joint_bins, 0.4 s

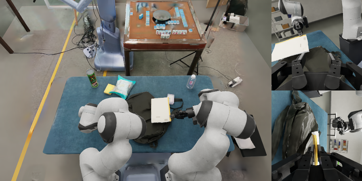R joints -21 18 -9 -137 55 93 65, 376 -242 144, -4 94 -33, 0 33 94, 7. L joints -68 38 79 -149 -82 65 136, 331 90 177, -15 -95 -26, -95 22 -24, 49. Camera -80 41 1226, 54 -1 -84, -3 -100 0

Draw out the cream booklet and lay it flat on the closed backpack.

132 128 131 126 133 132 130 0 128 129 128 128 128 127 128 147
